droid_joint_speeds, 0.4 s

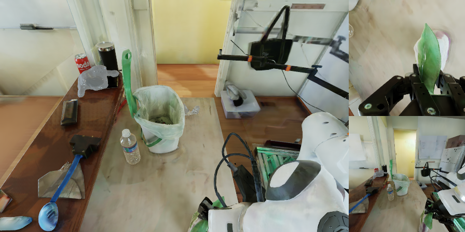R joints 7 -23 36 -149 -20 134 -2, 376 227 163, 37 -30 -88, -74 48 -47, 28. Camera 439 406 726, 10 -71 -69, -99 -14 0

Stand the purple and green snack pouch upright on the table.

[0.00, 0.01, -0.01, 0.01, 0.02, -0.01, -0.02, 0.16]
